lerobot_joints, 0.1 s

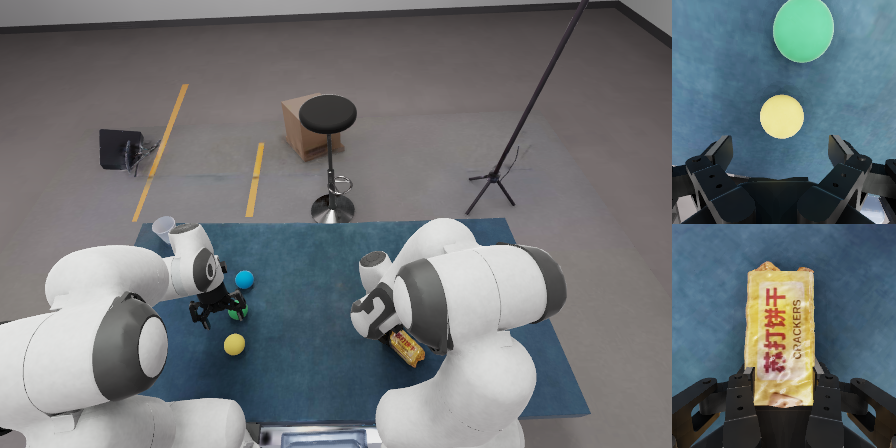R joints -9 7 18 -161 -24 147 125, 284 -224 29, -27 -23 -93, -66 75 1, 41. L joints 4 -8 3 -156 -3 128 -51, 307 275 123, -34 -9 -94, 26 -96 0, 85. Camera -90 -65 1069, 62 1 -79, -2 -100 -3
{"right_j1.pos": -9.3, "right_j2.pos": 6.7, "right_j3.pos": 17.8, "right_j4.pos": -160.5, "right_j5.pos": -24.1, "right_j6.pos": 146.5, "right_j7.pos": 124.9, "right_grip.pos": 48, "left_j1.pos": 3.9, "left_j2.pos": -7.8, "left_j3.pos": 2.7, "left_j4.pos": -155.7, "left_j5.pos": -3.5, "left_j6.pos": 127.7, "left_j7.pos": -51.3, "left_grip.pos": 100}

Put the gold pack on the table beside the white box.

{"right_j1.pos": -9.6, "right_j2.pos": 7.8, "right_j3.pos": 17.7, "right_j4.pos": -160.0, "right_j5.pos": -24.9, "right_j6.pos": 147.1, "right_j7.pos": 125.6, "right_grip.pos": 1, "left_j1.pos": 3.9, "left_j2.pos": -7.8, "left_j3.pos": 2.7, "left_j4.pos": -155.7, "left_j5.pos": -3.5, "left_j6.pos": 127.7, "left_j7.pos": -51.3, "left_grip.pos": 100}
